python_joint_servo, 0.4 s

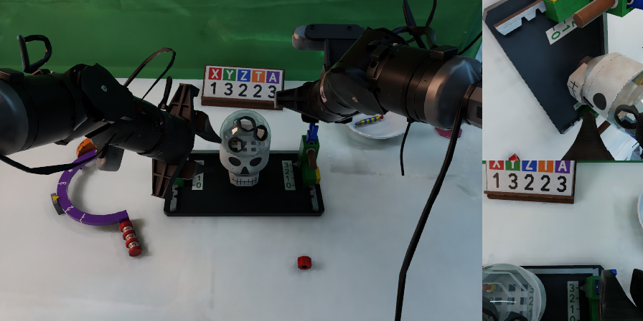R joints 31 112 -88 -30 38 49, 478 -90 143, 64 2 -77, 3 -100 0, 17. L joints -22 102 -66 -40 26 -59, 403 74 123, 45 -47 -75, 77 -21 60, 33. Camera 17 30 537, 67 -1 -75, 1 -100 3
right.servo_j([0.542, 1.952, -1.542, -0.525, 0.658, 0.848])
right.gripper.move(0.017)
left.servo_j([-0.391, 1.776, -1.159, -0.692, 0.445, -1.031])
left.gripper.move(0.033)

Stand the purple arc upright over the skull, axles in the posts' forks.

right.gripper.move(0.018)
left.servo_j([-0.237, 1.820, -1.223, -0.609, 0.692, -1.190])
left.gripper.move(0.034)
